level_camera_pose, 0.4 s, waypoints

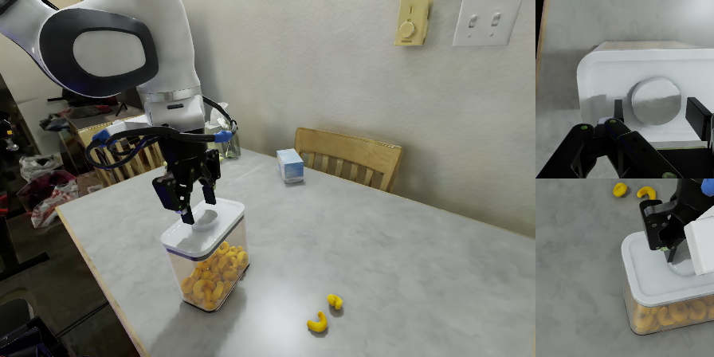R -147 272 406, 1 100 0, 43 0 90, 62. Camera 464, -3 47 88, 100 7 0
R463568352501600500543500590062

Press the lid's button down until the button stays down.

R463566352500600499543501590062
